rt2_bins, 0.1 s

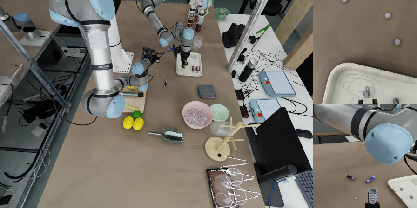R 348 -100 174, 34 88 -35, 93 -36 0, 12. L 578 -66 51, 0 0 -100, -20 98 0, 17. Camera 417 -1132 1011, -3 57 -82, 100 6 0

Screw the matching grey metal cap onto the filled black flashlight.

0 128 128 128 128 128 128 254 128 128 125 128 128 128 205
